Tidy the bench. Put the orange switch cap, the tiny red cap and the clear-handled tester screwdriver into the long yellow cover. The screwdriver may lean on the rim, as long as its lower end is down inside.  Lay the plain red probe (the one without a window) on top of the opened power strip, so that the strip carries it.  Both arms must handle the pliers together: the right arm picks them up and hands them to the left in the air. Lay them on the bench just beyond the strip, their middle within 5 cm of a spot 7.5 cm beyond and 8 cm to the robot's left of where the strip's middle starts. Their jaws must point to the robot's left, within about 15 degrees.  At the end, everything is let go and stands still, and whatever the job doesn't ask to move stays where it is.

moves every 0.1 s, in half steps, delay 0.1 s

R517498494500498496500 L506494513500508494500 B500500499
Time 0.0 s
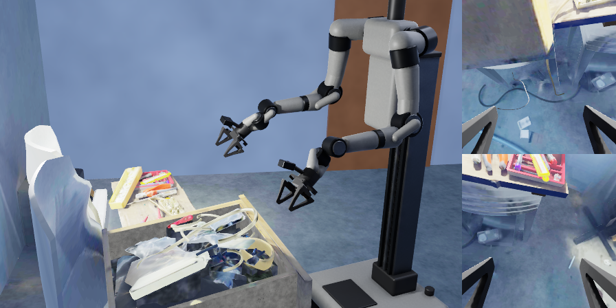C520 R489681763425564485463478590089e603629797 L542683636434566464467518593089e649629686

R531492487499498493500 L513492527503514488500
R552492482500496489500 L520488542504524484500
R567494473499494487500 L526488549504528480500
R547498480497498490500e531514497 L520494532503518486500
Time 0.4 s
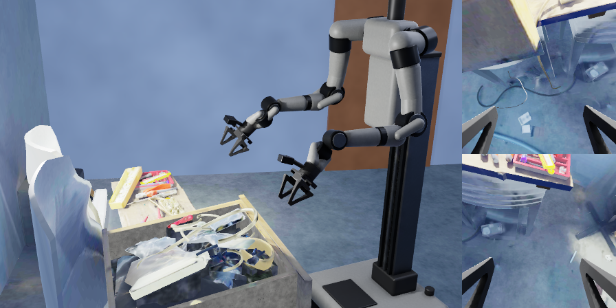C520 R496680761429569484460479589089e606630799 L543680642436572472480519596089e652628683

R545498484497498490500e530514495 L518494531503516486500
R560492475499496487500 L521490543503522482500
R544488481499496491500 L514490536503518488500
R546492477499496491500 L515486528503518488500
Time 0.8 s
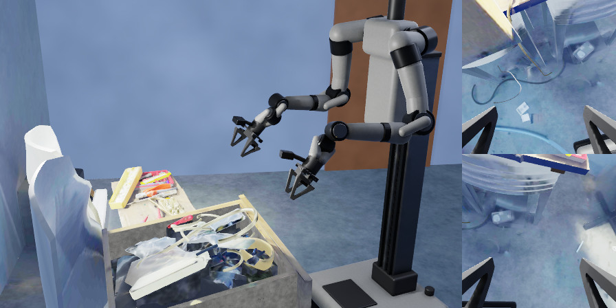C520 R507680758435574483457483588089e612633799 L547678649441579482495519598089e655626677

R560494479499496487500 L522488541505524483500
R548494476497496490500 L514488534503520486500
R549494481497496490500 L514486529501518487500
R559492481499496487500e531510493 L522486541503524482500
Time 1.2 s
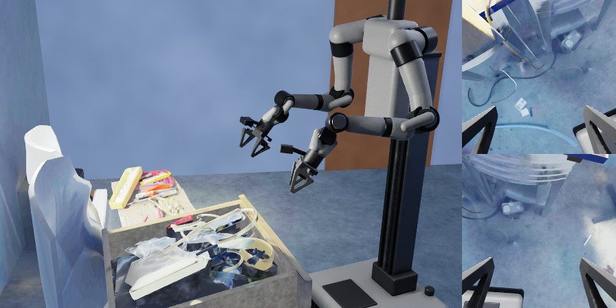C520 R516679755441579481453486587089e616634800 L550676656447584490509517598089e656621672

R548494478497496490500e526508489 L516490535503518486500
R549496479497498490500 L516484526503516488500
R560490479499496487500 L522486541505524483500
R546490476497496490500 L516488535503520486500
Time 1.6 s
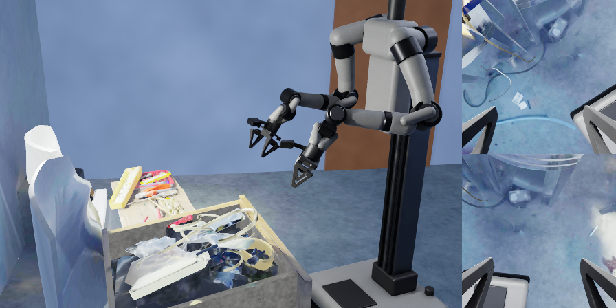C520 R527679752449584480450490586089e620635799 L554674663456590499525513596089e655616666

R542490480499498493500 L514482525501516487500
R551492480500496489500 L519486533502520484500
R551492475497496490500 L514486534503518488500
R537492483497498492500 L511484522502514490500
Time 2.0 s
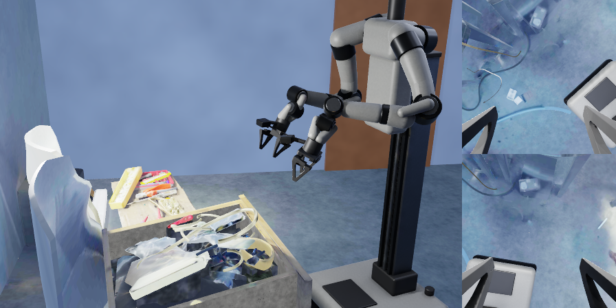C520 R537679749456587480447493584089e624636799 L557671671465593506539509592089e653609661

R535490484497498492500 L516490524503514488500
R531490482497498492500 L514492525502514490500
R526492484 L511492515501510492500
R520492487497498497500 L510496513501508492500
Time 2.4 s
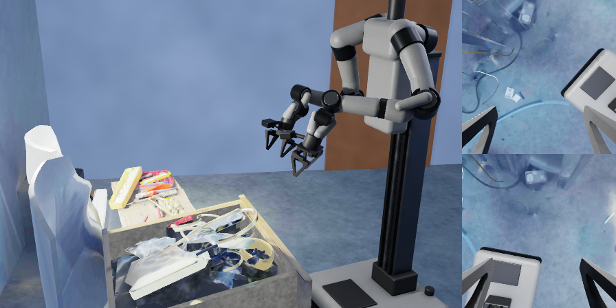C520 R543678747460589479445495584089e626636798 L559669675472595510548505587089e651604658

R515494491 L506498507502504494500
R510492491 L506498507501504496500
R513492488497500497500 L510500508500504494500
R518492488 L513500512501506492500
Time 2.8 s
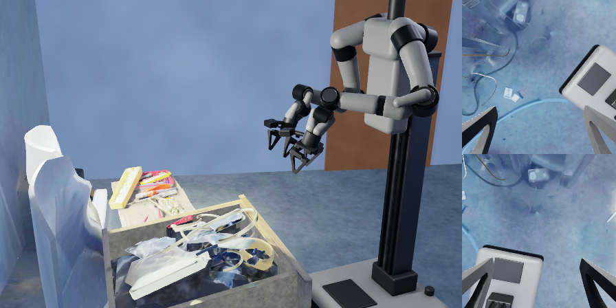C520 R546678746462590479445497583089e627636798 L559668678475596512552503585089e649602657

R515492489497498497500 L509498510502506494500e489476491
R513492490 L507500505
R506494491 L503500497
R503492493 L500502496
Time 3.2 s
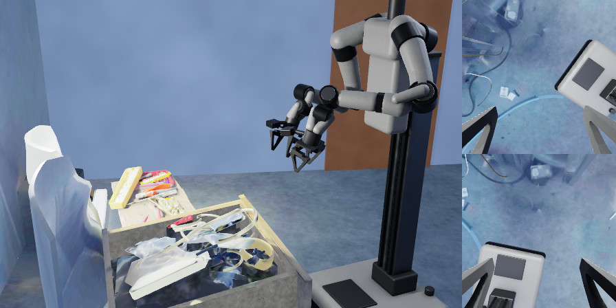C520 R548678745464591478444497583089e628636797 L561667680479597514555500584089e648599656

R503494493 L501502496
R502494494
R503494493
R501496496
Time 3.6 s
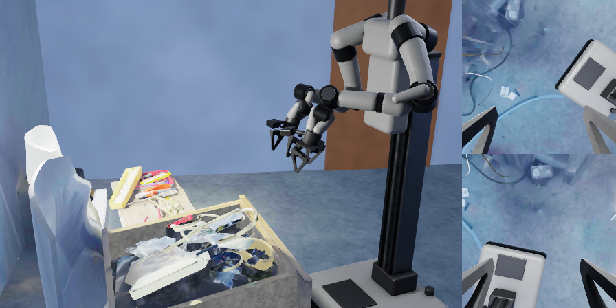C520 R548678745464591478444498583089e628636797 L561667679479597514555500584089e648599656

R501498496
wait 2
B505500500
B510500500
B515500500
B518501500
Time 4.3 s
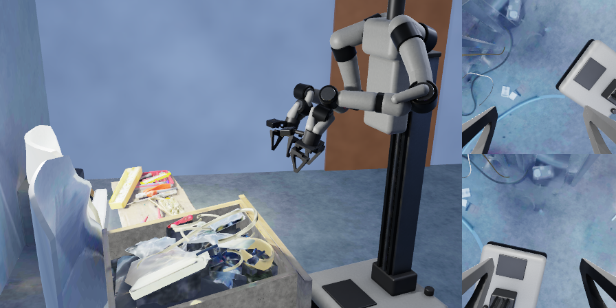C520 R547677744464591477444499583089e627636797 L560667679478597513555501584089e647599655

B519501500
B519501500
B519501500
B519501500
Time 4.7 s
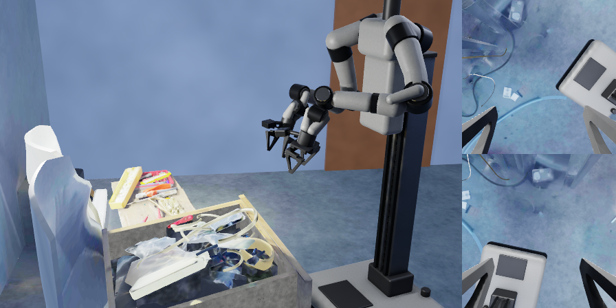C520 R543677742464590477444499583089e623636795 L556667677478597513555501584089e643599653

B519501500
B519501500
B519501500
B519501500
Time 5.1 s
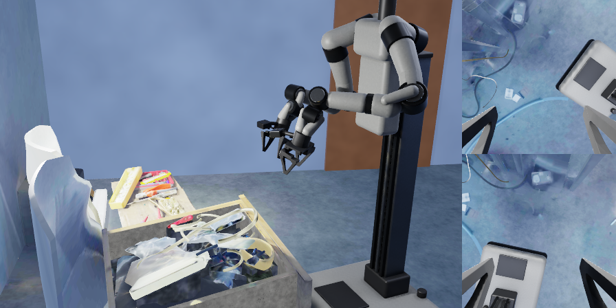C520 R538677740464590477444499583089e618636793 L551667675478597513555501584089e638599651

B518501500
B518501500
B519501500
B519501500
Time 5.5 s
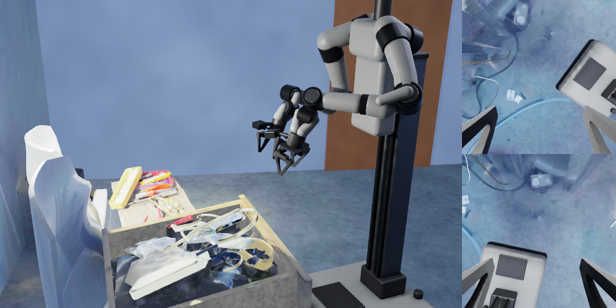C520 R534677738464590477444499583089e614636791 L547667673478597513555501584089e634599650

B519502500
B519502500
B519502500
B519501500
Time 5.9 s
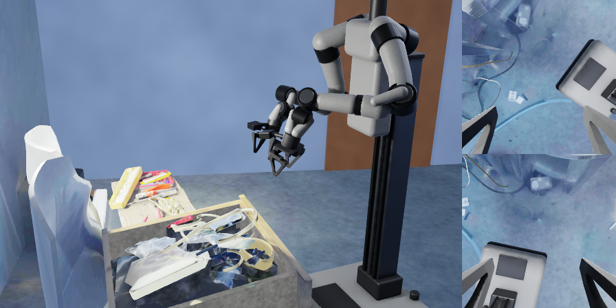C520 R529677736464590477444499583089e609636789 L542667671478597513555501584089e629599648

B519501500
B519501500
B519501500
B519501500
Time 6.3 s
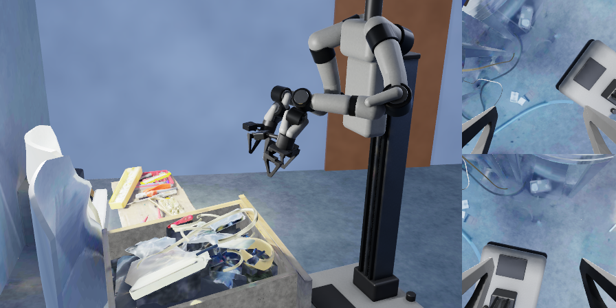C520 R525677734464590477444499583089e605636787 L538667669478597513555501584089e625599646

B519501500
B519501500
B519501500
B519501500
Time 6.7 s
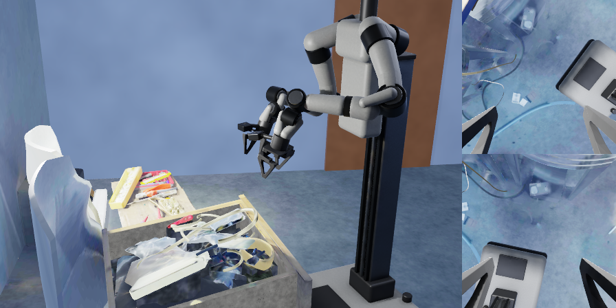C520 R520677732464590477444499583089e600636785 L533667667478597513555501584089e620599644

B519501500
B519502500
B519502500
B519502500
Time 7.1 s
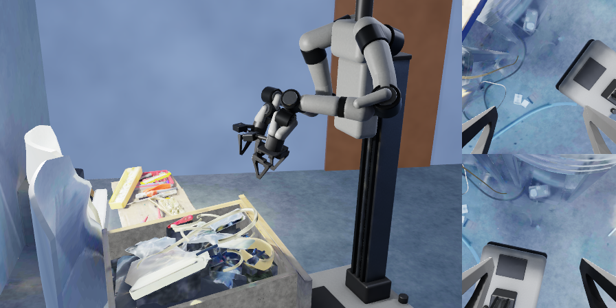C520 R516677730464590477444499583089e595636783 L528667665478597513555501584089e615599642

B519501500
B519501500
B519501500
B519501500
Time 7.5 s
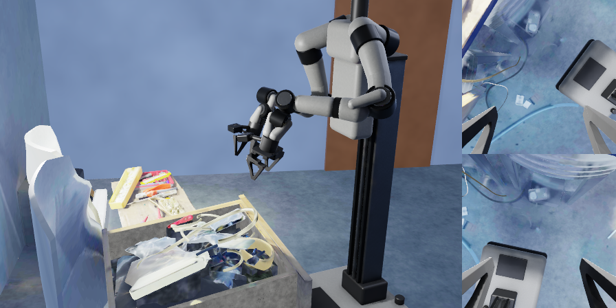C520 R511677728464590477444499583089e591636781 L524667663478597513555501584089e611599640

B519501500
B519501500
B519501500
B519501500
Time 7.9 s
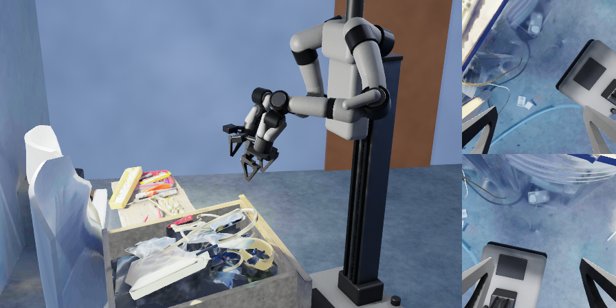C520 R506677726464590477444499583089e586636779 L519667661478597513555501584089e606599638

B519501500
B519501500
B518502500
B518502500
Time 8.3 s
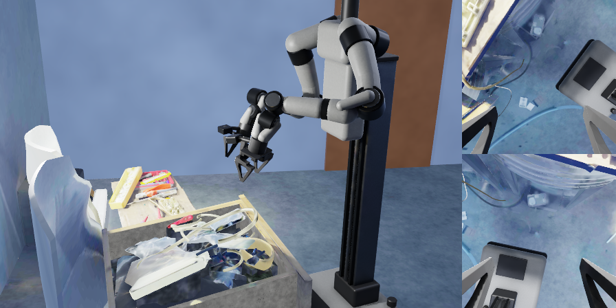C520 R502677724464590477444499583089e582636778 L515667659478597513555501584089e602599636

B519502500
B519501500
B519501500
B519501500
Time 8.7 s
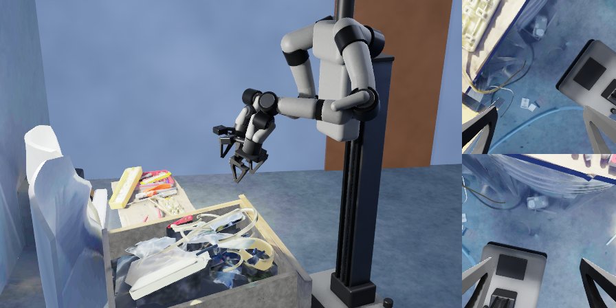C520 R497677722464590477444499583089e577636775 L510667657478597513555501584089e597599634

B519501500
B519501500
B519501500
B519501500
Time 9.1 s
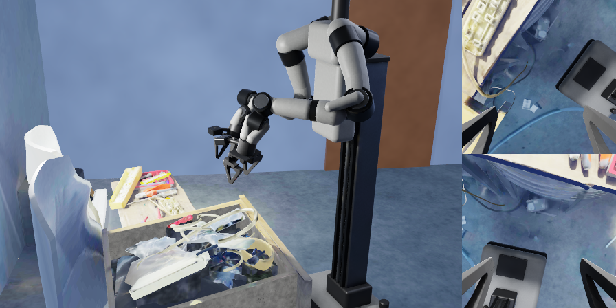C520 R493677720464590477444499583089e573636774 L506667655478597513555501584089e593599632

B519501500
B519501500
B519501500
B519502500
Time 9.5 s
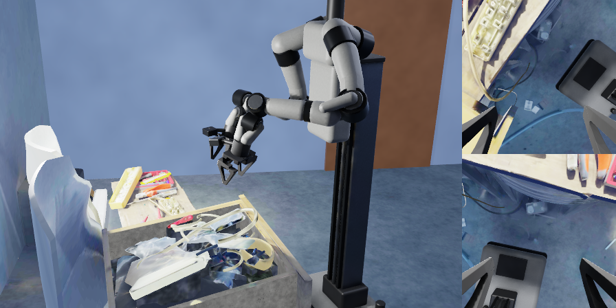C520 R488677719464590477444499583089e568636772 L501667653478597513555501584089e588599630

B519502500
B519502500
B519501500
B519501500
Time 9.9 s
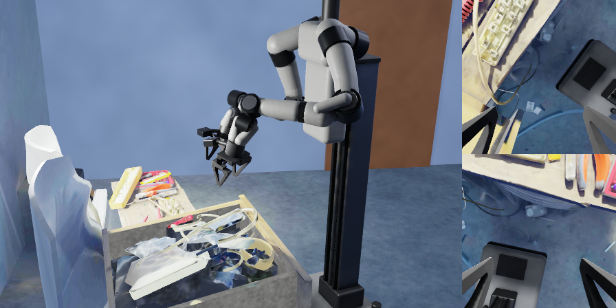C520 R484677716464590477444499583089e564636770 L497667651478597513555501584089e584599628

B519501500
B519501500
B519501500
B519501500
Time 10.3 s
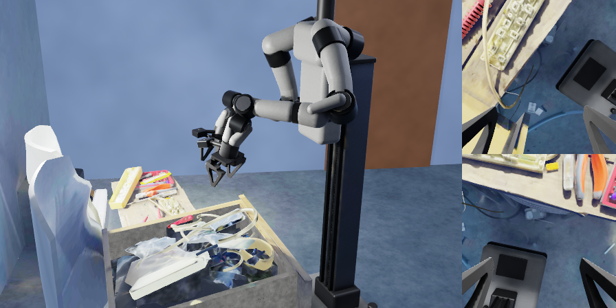C520 R479677715464590477444499583089e559636768 L492667649478597513555501584089e579599626

B519501500
B519501500
B519501500
B519501500
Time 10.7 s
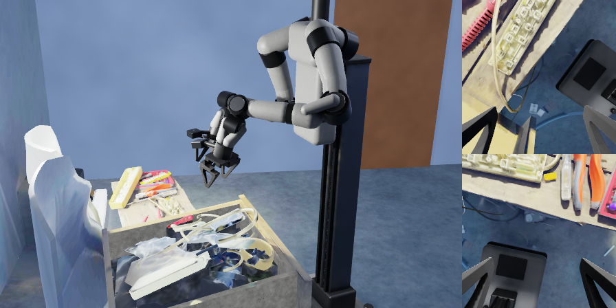C520 R475677713464590477444499583089e555636766 L487667647478597513555501584089e574599624

B519502500
B519502500
B519502500
B519501500
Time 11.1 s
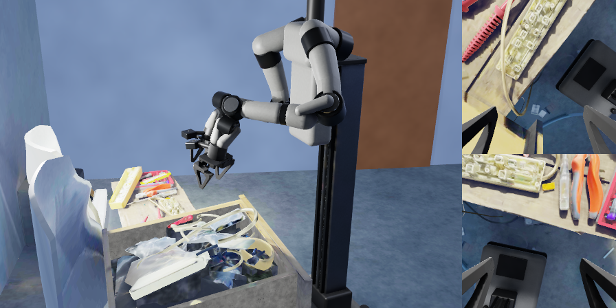C520 R470677711464590477444499583089e550636764 L483667645478597513555501584089e570599622

B519501500
B519501500
B519501500
B519501500
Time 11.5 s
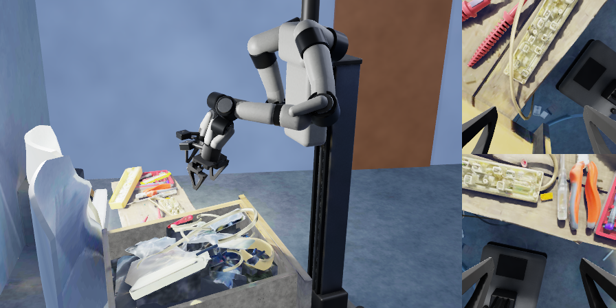C520 R466677709464590477444499583089e545636762 L478667643478597513555501584089e565599620

B519501500
B519501500
B518501500
B518501500
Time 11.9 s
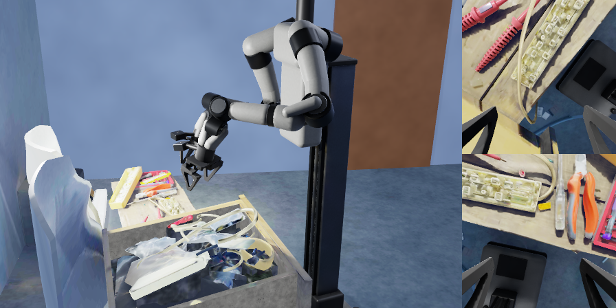C520 R461677707464590477444499583089e541636760 L474667641478597513555501584089e561599618

B518501500
B519502500
B519502500
B519502500
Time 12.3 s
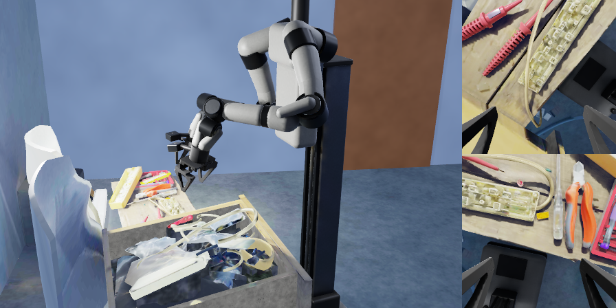C520 R457677705464590477444499583089e536636758 L469667640478597513555501584089e556599616

B519501500
B519501500
B519501500
B519501500
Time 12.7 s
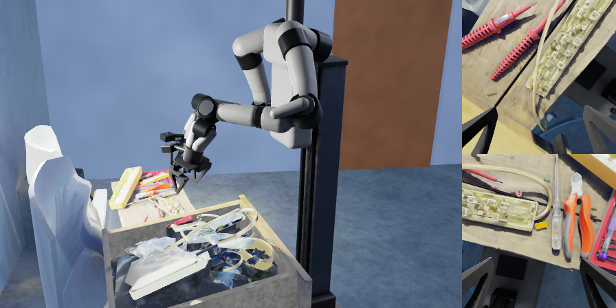C520 R452677703464590477444499583089e532636756 L465667638478597514555501584089e552599614

B519501500
B519501500
B519501500
B519501500
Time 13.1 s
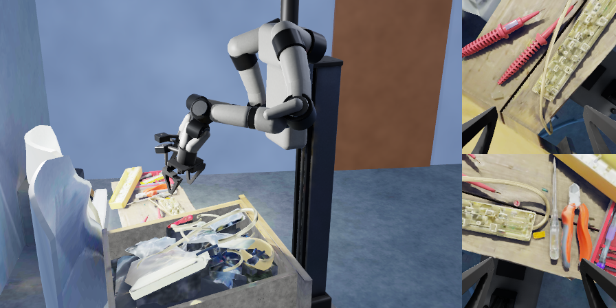C520 R447677701464590477444499583089e527636754 L460667636478597514555501584089e547599612

B519501500
B519501500
B519502500
B519502500
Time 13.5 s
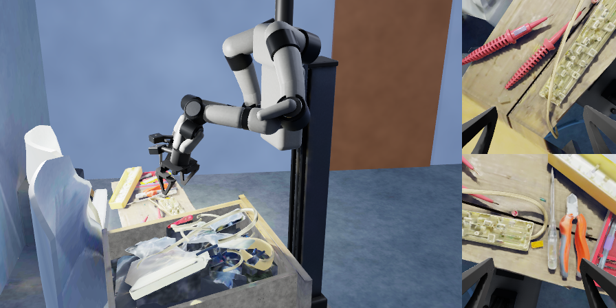C520 R443677699464590477444499583089e523636752 L456667634478597514555501584089e543599610

B519502500
B519501500
B519501500
B519501500
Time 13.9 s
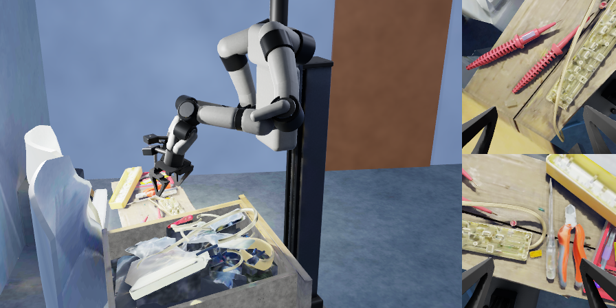C520 R438677697464590477444499583089e518636750 L451667632478597514555501584089e538599608

B519501500
B514501500
B509501500
hold
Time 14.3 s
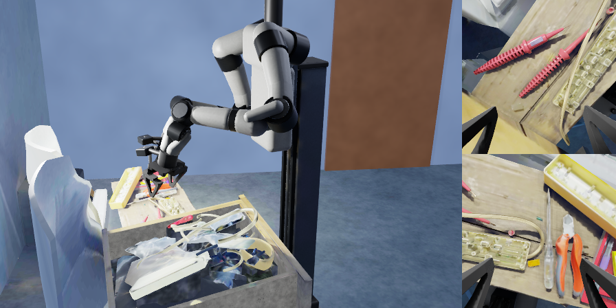C520 R434677695464590477444499583089e514636748 L447667630478597514555501584089e534599606

hold
hold
hold
R500518483505502493460
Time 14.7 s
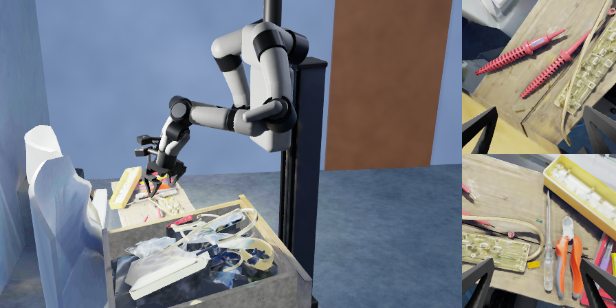C520 R434677695464590477444499583089e513636747 L446667630478597514555501584089e533599606

R502538464509504489460
R503548454510502487460
R497540464508504490469
R494532472507504492485
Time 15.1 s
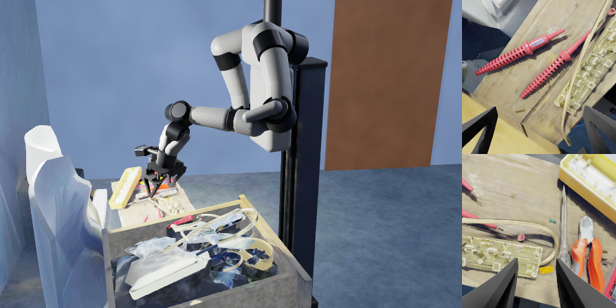C520 R435685688471594482445500584034e511637739 L446667630478597514555501584089e533599606

R497526475507502492500
R497518480504500495500
R495514485503502497500
R496514490505502498500e501498470
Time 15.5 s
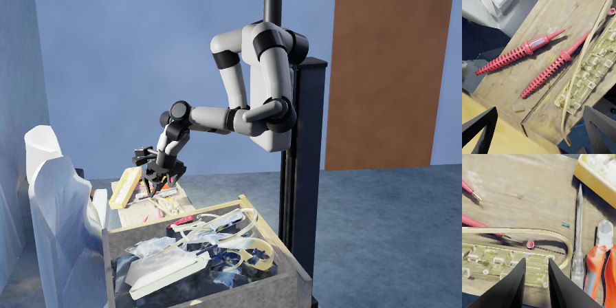C520 R435690683476596485446500584023e508636733 L446667630478597514555501584089e533599606

R497512492e501498470
R502512486501500496500
R504516489502500494500
R504516491
